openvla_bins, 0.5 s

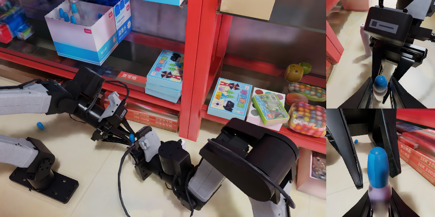R -86 115 789, -71 -33 62, 68 -54 49, 22. L -92 81 753, 82 54 16, -33 68 -65, 25. Camera 736, 0 -68 -74

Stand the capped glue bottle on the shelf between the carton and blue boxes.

126 119 120 135 124 132 132 128 127 128 128 128 129 128
